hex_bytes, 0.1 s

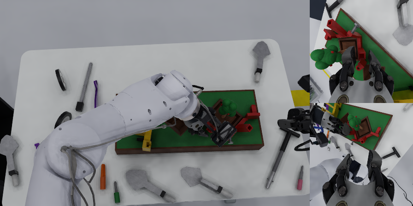R 351 778 281, -57 76 31, 80 44 40, 45. L 171 906 300, 55 82 -14, -68 35 -65, 34. Camera 1019, 0 92 39, 100 0 0

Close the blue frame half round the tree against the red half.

80080080080080080096D8028117797FB806807A2C
